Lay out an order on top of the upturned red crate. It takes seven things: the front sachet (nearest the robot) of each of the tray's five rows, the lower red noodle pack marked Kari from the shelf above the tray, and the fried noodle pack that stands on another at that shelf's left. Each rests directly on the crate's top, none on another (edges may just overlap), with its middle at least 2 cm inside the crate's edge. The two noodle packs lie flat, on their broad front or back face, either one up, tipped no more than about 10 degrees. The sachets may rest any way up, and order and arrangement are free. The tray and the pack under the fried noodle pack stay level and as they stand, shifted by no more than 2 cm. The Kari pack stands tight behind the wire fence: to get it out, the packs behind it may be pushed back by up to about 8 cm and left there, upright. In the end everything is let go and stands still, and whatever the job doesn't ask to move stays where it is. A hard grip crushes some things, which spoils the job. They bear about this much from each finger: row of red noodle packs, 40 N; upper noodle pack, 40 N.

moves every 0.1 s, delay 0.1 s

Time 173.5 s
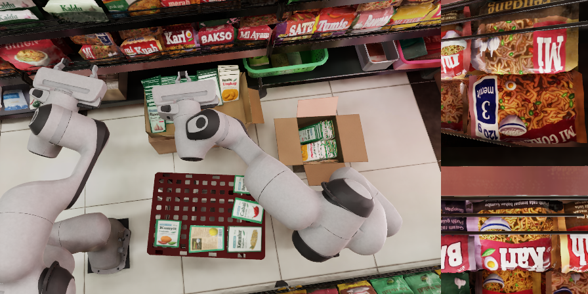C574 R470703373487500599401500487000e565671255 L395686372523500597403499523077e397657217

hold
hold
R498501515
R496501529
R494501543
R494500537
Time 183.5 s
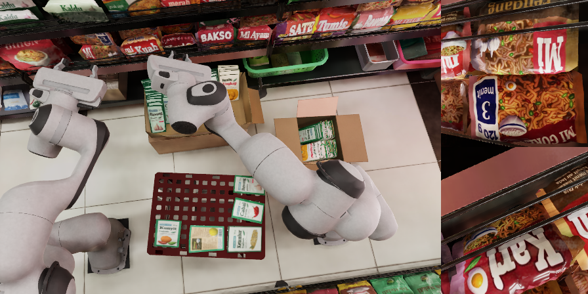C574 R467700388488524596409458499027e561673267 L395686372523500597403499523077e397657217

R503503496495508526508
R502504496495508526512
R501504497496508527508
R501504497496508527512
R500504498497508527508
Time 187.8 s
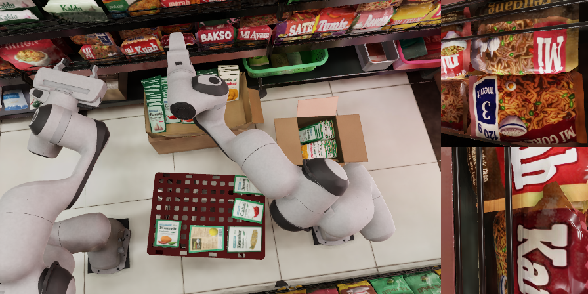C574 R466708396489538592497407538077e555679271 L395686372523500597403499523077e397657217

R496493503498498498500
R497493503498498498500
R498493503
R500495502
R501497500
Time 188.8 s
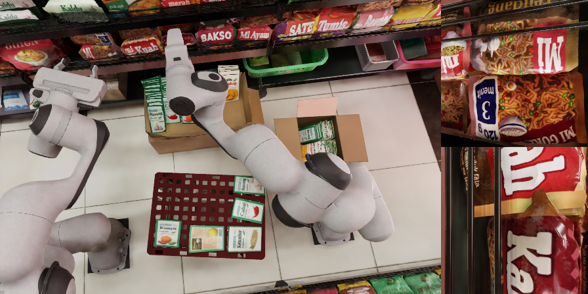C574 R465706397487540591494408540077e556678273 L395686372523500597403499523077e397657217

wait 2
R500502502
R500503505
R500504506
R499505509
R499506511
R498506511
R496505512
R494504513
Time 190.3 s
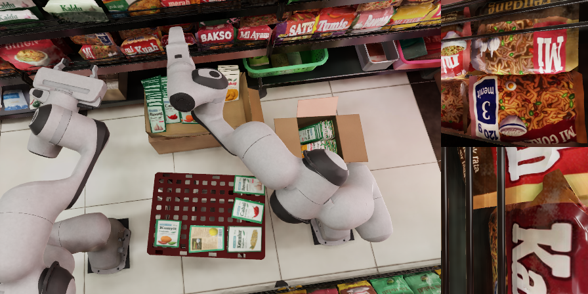C574 R466709401489541590494409541077e555679276 L395686372523500597403499523077e397657217

R495505503
R495506502
R495506502
R495506502
R495505502
R495505502
R496504502
R497504502
R498503502
R499502501
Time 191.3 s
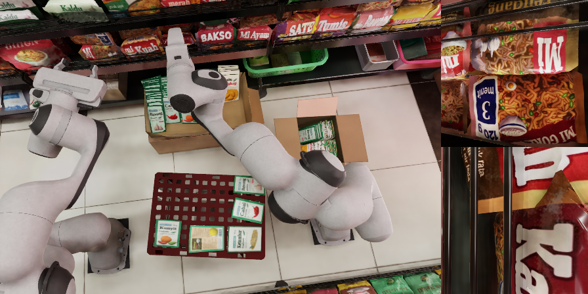C574 R465710401488540591494408539078e554680276 L395686372523500597403499523077e397657217

hold
hold
hold
hold
R501500498
R502499496
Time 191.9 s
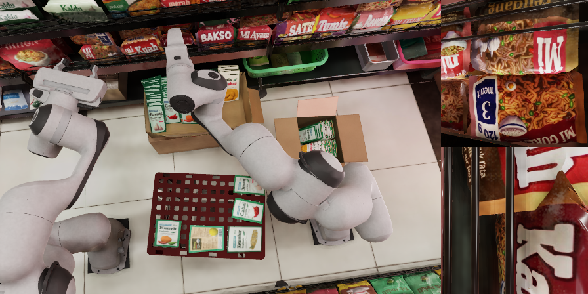C574 R465710401488540591494408539078e554681276 L395686372523500597403499523077e397657217

R503499494501501501500
R503499492
R504499490503501500500
R505499488504500500500
R506500486505500500500
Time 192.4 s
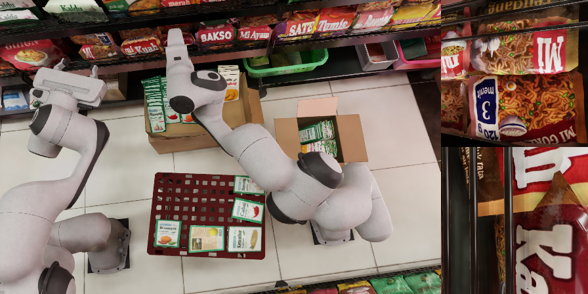C574 R465710401488538592496408538078e553682275 L395686372523500597403499523077e397657217

R507501485505500500500
R508502485507500499500
R508504485508500499500
R508505487506500499500
R507505489503500499500
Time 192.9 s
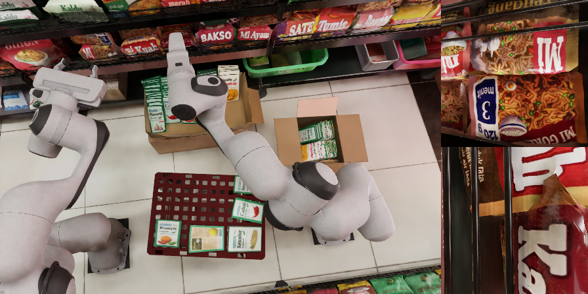C574 R465710399487531594497405531078e551684270 L395686372523500597403499523077e397657217

R507505491
R507505492
R507505492
R507505492
R506505492
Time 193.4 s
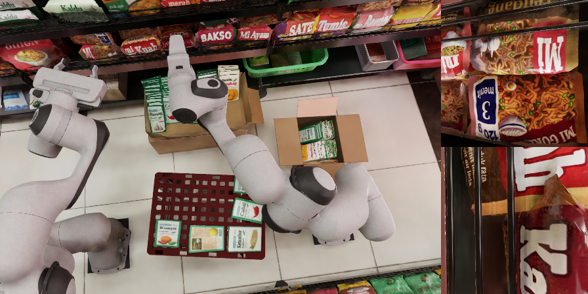C574 R465710398487529595497404529078e550686268 L395686372523500597403499523077e397657217

R506505493
R505504494
R505504495
R505504495
R505504495499500499495
R505503495499500499495
R505502496499500499494
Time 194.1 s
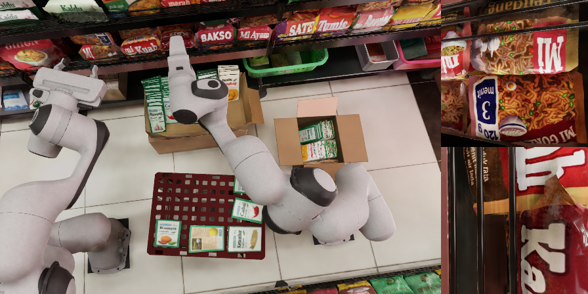C574 R466709398487528595497404528073e550685267 L395686372523500597403499523077e397657217

R504503496498500499494
R504500497498500499494
R503502497498500499494
R502500498498500499494
R502499499498500499494
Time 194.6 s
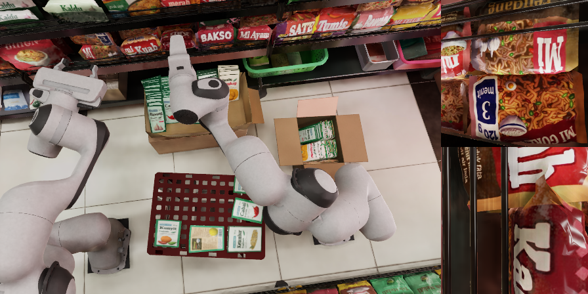C574 R466708398487527595497404527056e551685267 L395686372523500597403499523077e397657217

R502503498497500499494
R501498500497500499494
R501501499497500499494
R501503499497500498494
R501499500497500498494
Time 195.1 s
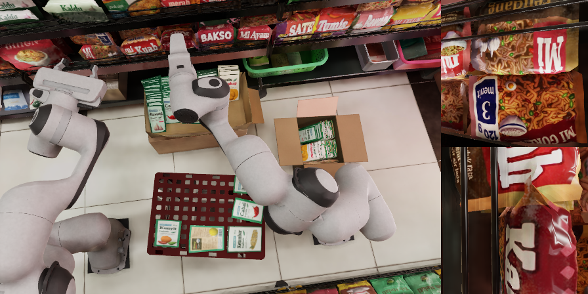C574 R466706398487526596498404526042e551685267 L395686372523500597403499523077e397657217

R501506499497500498494
R501503500497500498494
R501504500497500498494
R502498501498501498494
R503491503499501499494
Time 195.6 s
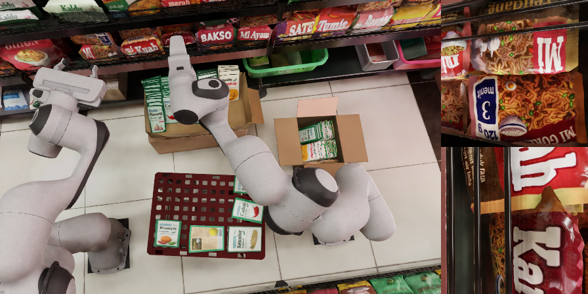C574 R466709397487528595497404528024e551684267 L395686372523500597403499523077e397657217

R503489503499500499495
R501490503499500499494
R499493502500500499494
R498497501500500499496
R497500501501500499495
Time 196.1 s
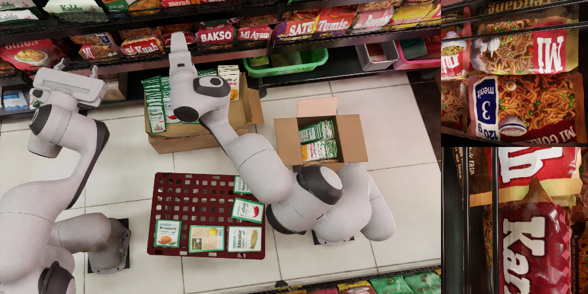C574 R467706397488530595496405530008e553682268 L395686372523500597403499523077e397657217

R497502502
R498502502
R499501502501500500495
R500501502501500500495
R499500501
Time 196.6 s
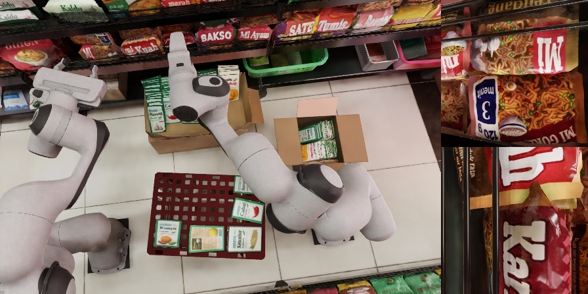C574 R467706397488530594496405530000e553682268 L395686372523500597403499523077e397657217

hold
hold
hold
hold
hold
hold
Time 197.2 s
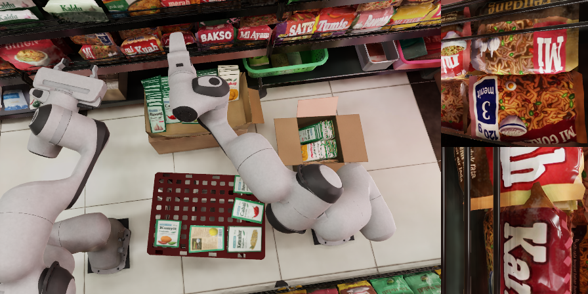C574 R467707397488530595495405530000e553682268 L395686372523500597403499523077e397657217

hold
hold
hold
hold
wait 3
R500501497500500501532
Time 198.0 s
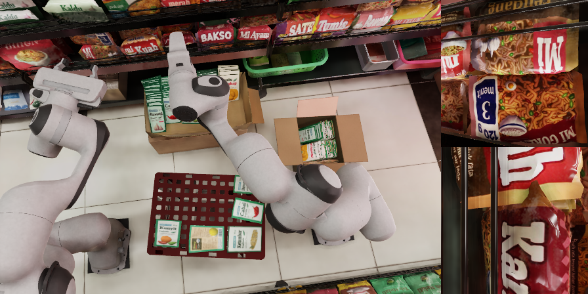C574 R467706398488530595495404529000e552683268 L395686372523500597403499523077e397657217

R501501494500500501532
R501500491495500500540
R501498488490500500526
R501496486484501499536
R501494484478500497521
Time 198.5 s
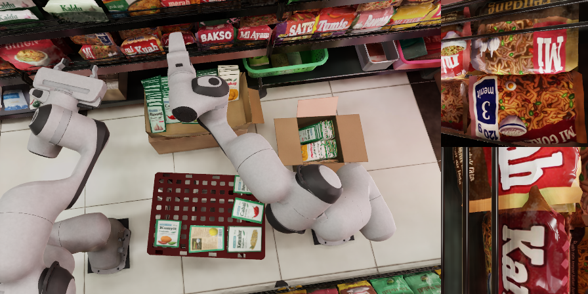C574 R466706397488531594496405530063e553682269 L395686372523500597403499523077e397657217

R501493486480499498510
R502492490485498499500
R504494493490499500500
R504499495493499499500
R502502494494499499500
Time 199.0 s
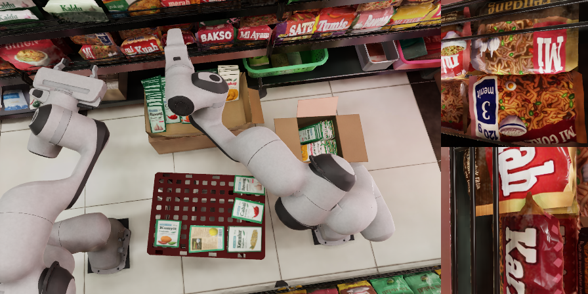C574 R466704395488543589495410543076e558676272 L395686372523500597403499523077e397657217

R501503494495499498500
R502501495495499499500
R502499497496500500500
R503497499
R502498500
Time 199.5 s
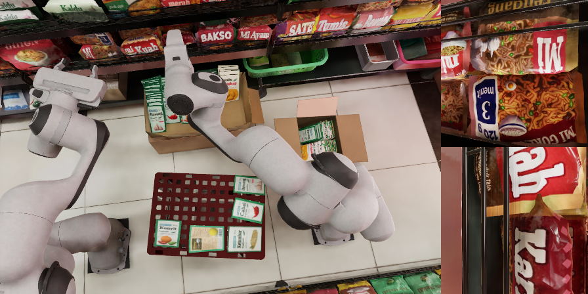C574 R466705393489547587494412547076e559674273 L395686372523500597403499523077e397657217

hold
R500502500
R499503500
R500503500
R500502501
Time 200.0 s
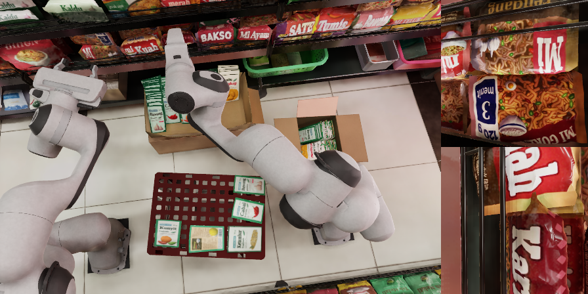C574 R466704393488549587494413548076e561673273 L395686372523500597403499523077e397657217

R500502501
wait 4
R499501503
R499503506
R499503508
R498503510
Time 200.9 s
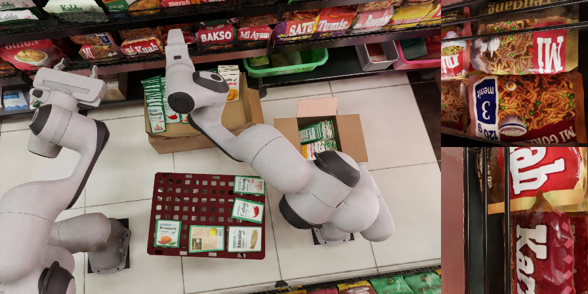C574 R467705393489549586494413549076e560674273 L395686372523500597403499523077e397657217

R496502510
R494501509
R493500510
R493500510502498500500
R493499510502498500500
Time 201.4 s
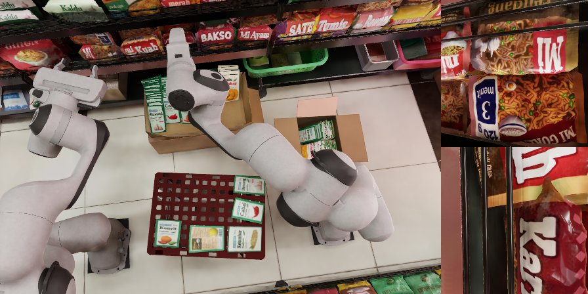C574 R468708396490549586495413549076e559675274 L395686372523500597403499523077e397657217

R492500510502498500500
R492500510502497500500
R492500510502497500500
R492500510
R493500511
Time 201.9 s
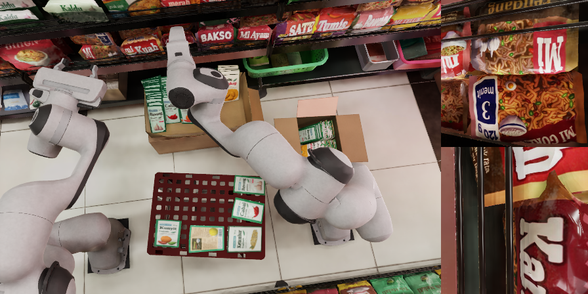C574 R467709399490549587494413549076e558676276 L395686372523500597403499523077e397657217

R493500510
R493501511
R493502512
R493503512
R494503511
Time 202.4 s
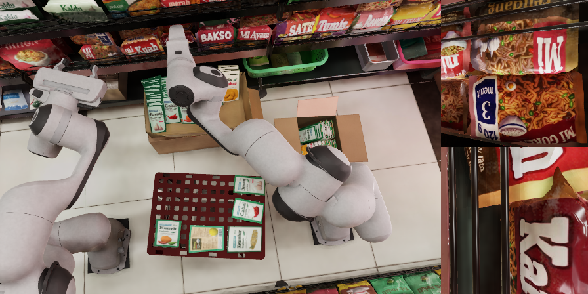C574 R467709400490549587494413548076e557677278 L395686372523500597403499523077e397657217

R495503509
R496505507
R496506505
R497507504
R497508502
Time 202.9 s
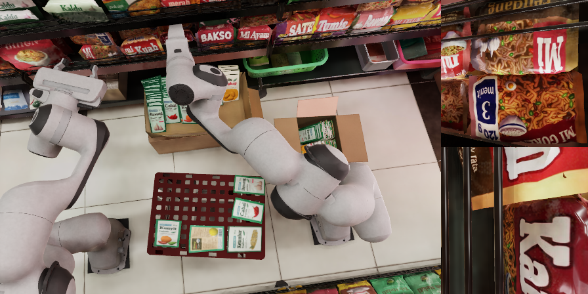C574 R466709402489548587494412548077e556678279 L395686372523500597403499523077e397657217

R497508502
R498508502
R498508502
R498508502
R498508502
R498508502
R498508502
R498508502
R498505502
R499502502502500500500
R499499502503500500500
R499496501504500500500
R499497501504500500500
R499497501504500500500
R500497500503500500500
R500497500
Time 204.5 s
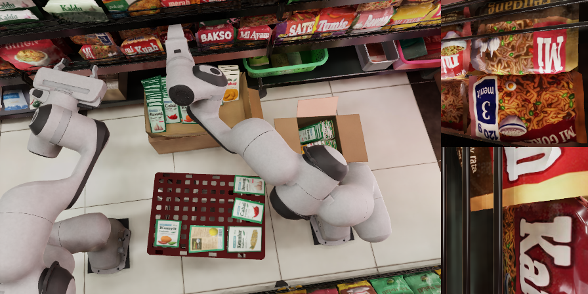C574 R466709402488547588493412546077e556679278 L395686372523500597403499523077e397657217

R500497500
R500497500
R500497499
R500498499
R500498499
hold
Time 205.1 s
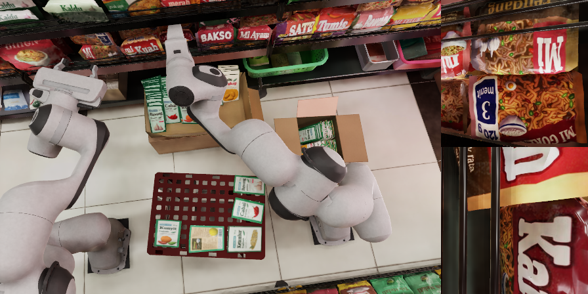C574 R465709403489545589493411544077e555680278 L395686372523500597403499523077e397657217

hold
hold
R501501497
R502502496
R502503494
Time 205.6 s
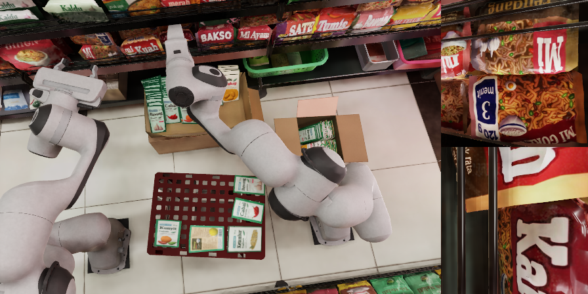C574 R465709402488545589494411544077e555680278 L395686372523500597403499523077e397657217

R503505493
R503505492501500500500
R503505491
R502501492503500500500
R500497494504500500500
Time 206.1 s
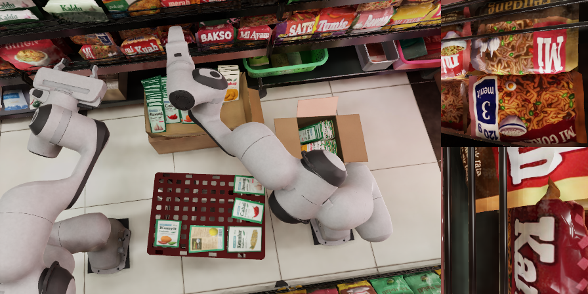C574 R466709400488544589495410543077e555680276 L395686372523500597403499523077e397657217

R499494498504500500500
R499493501504500500500
R499496502
R500498502
hold
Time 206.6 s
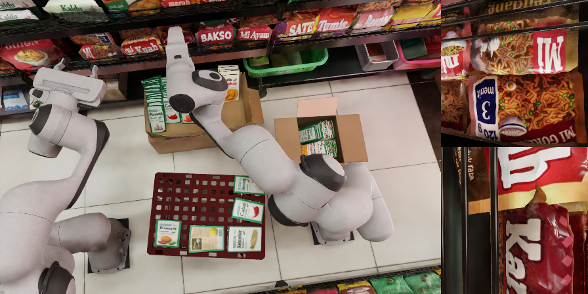C574 R466707400488540591495408540077e554680274 L395686372523500597403499523077e397657217

hold
hold
R497501502498500499500
R496503504496500499500
R495504506493500498500
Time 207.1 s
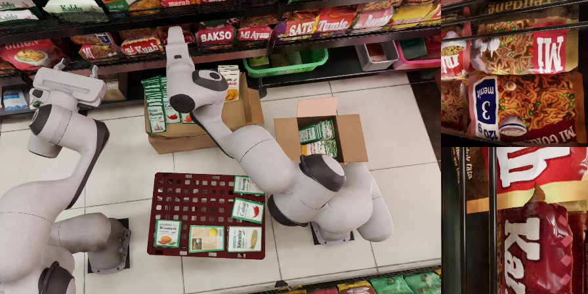C574 R465707400488540591495408539077e554680274 L395686372523500597403499523077e397657217

R495505508491500498500
R496504509489500498500
R498503508487499498500
R499500504489499498500
R500497501491498499500
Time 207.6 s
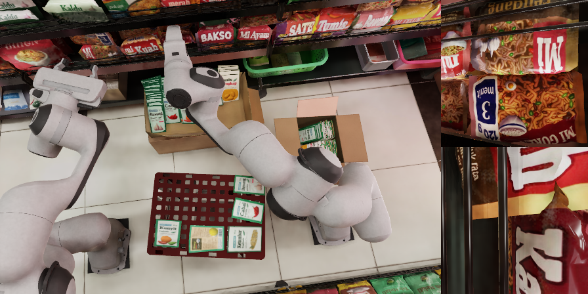C574 R464711403489545589495411544077e554681278 L395686372523500597403499523077e397657217

R500495498493498499500
R500496497494499499500
R500497497494499499500
R501497497494499499500
R501497498495498498500
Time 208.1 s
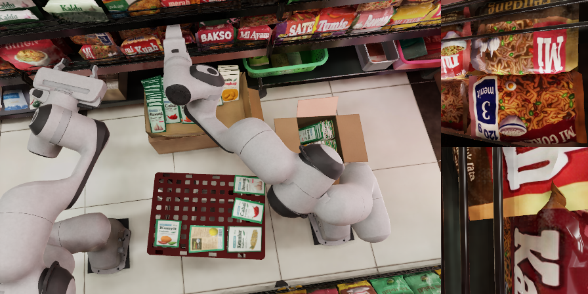C574 R464711403489548587495412547077e554681280 L395686372523500597403499523077e397657217

R501497499497498498500
R501498500
hold
hold
hold
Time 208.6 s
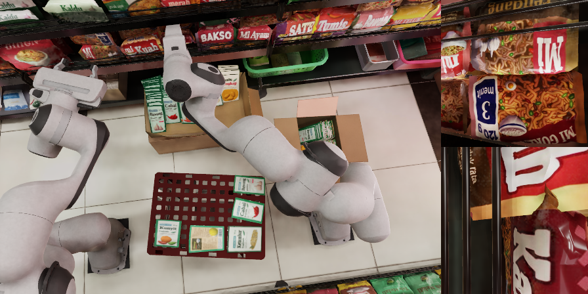C574 R464710402488551585493414551077e556679281 L395686372523500597403499523077e397657217

hold
R500502502499500500500
R500504503498500500500
R500505503497500500500
R499506503496501499500
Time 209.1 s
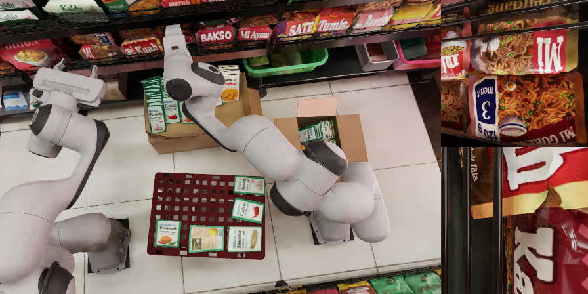C574 R464710403488552585493415552077e556679281 L395686372523500597403499523077e397657217

R499504501497501499500
R498502500
R498501499
R499502498
R499503498
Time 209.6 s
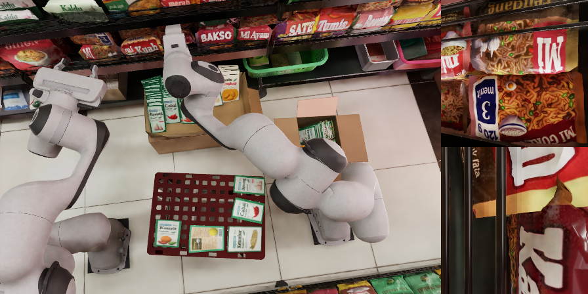C574 R464711404489555583492416554077e556679283 L395686372523500597403499523077e397657217

R499504498
R500505498
R500506499
R500505499
R500505499
R501505499
R501505499
R501505499
R501505499
R500504499
R500504499
R500504499
R500504499
R500503499
R500503499
R501502498
R502501497502500501500
R502500496
R503499495504500501500
R503498494505500501500
R502498493507500502500
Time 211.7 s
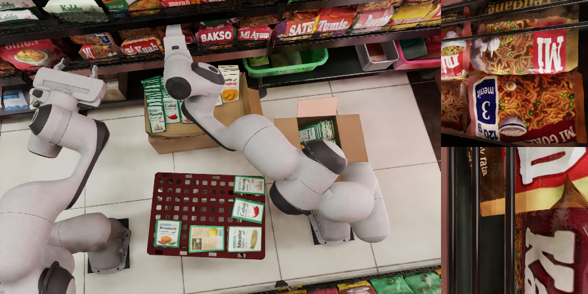C574 R465712403489554584492416553078e556679281 L395686372523500597403499523077e397657217

R502497493509500502500
R502496493510499502500
R501497493509499501500
R500498495506499500500
R499498496504499500500
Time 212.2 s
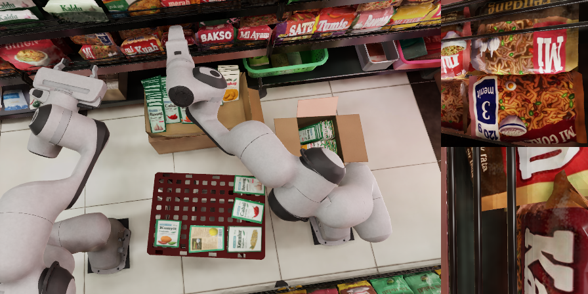C574 R466711402489547587494412547078e554680277 L395686372523500597403499523077e397657217

R498498496503499500500
R498498497503499500500
R498498497503499500500
R498499497
R498499497
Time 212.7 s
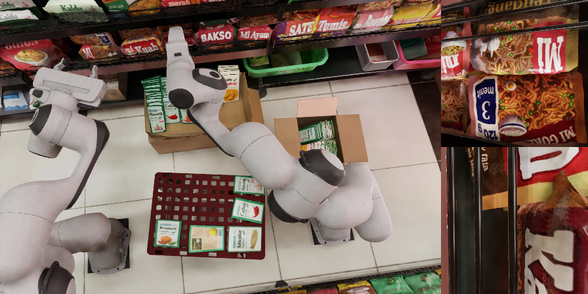C574 R466711401489545588494411545078e554680276 L395686372523500597403499523077e397657217

R498499498
hold
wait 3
R500500499
R500500497501499500500
R500499495502500500500
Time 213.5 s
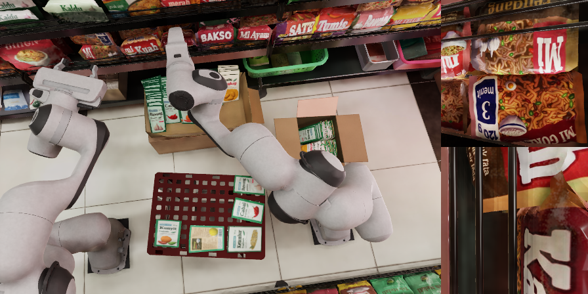C574 R465711401489544589494410544078e554680276 L395686372523500597403499523077e397657217

R501499494
R502499494502500500500
R503499494502500500500
R503499495502500500500
R504499495502500500500
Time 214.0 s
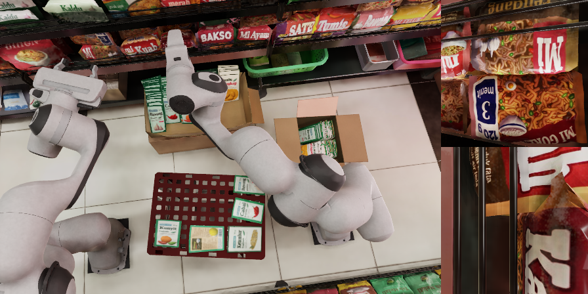C574 R465710399488542590494409541078e554680273 L395686372523500597403499523077e397657217

R504500497
R503500499
R503501501
R503501502
R503501502
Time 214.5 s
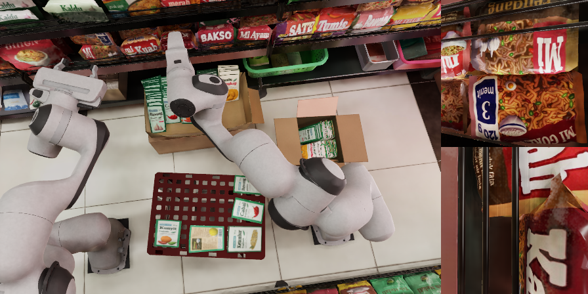C574 R465710397487540591494408540078e554680271 L395686372523500597403499523077e397657217

R503501502
R503501502
R503501502
R503500502
R503500502
R502500501
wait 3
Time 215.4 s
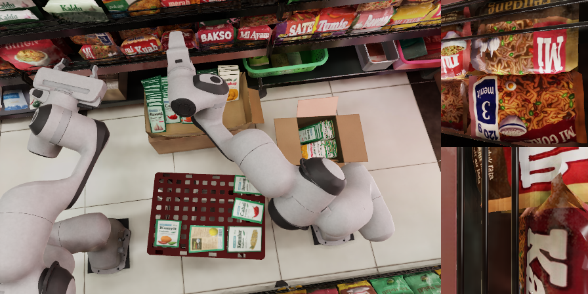C574 R466710398488540591494408540078e554680271 L395686372523500597403499523077e397657217

hold
R500500500502500501496
hold
R500500500504500501494
R499501499504500500500
R499499500504500500494
R499501500504500500500
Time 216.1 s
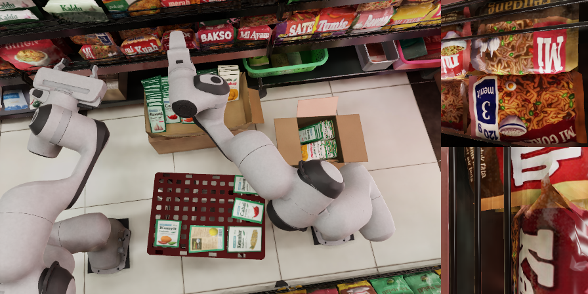C574 R466709398488537592495407537067e553681270 L395686372523500597403499523077e397657217

R498500500504500500495
R498499500504500500494
R498499500504500500494
R498500500504500500495
R498499500503500500495
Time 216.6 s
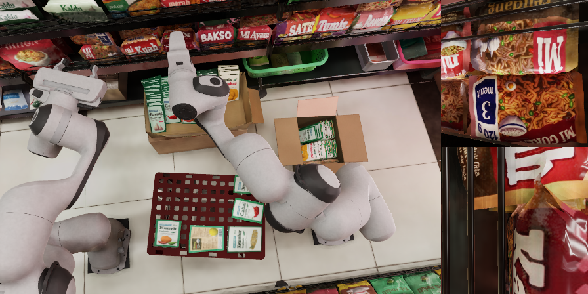C574 R467708398488532594496405532057e552683269 L395686372523500597403499523077e397657217

R498499501502500500494
R498500500501500500494
R498498501501499500495
R497501500500499500496
R497500501500499500494
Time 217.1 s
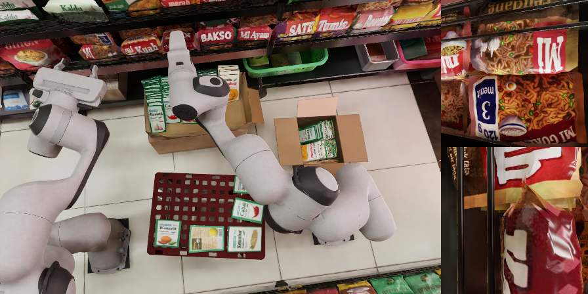C574 R467706399488530595496405530044e551684268 L395686372523500597403499523077e397657217

R497498501
R496499501
R496499501499500500494
R496499501499500500495
R496499501499500500494
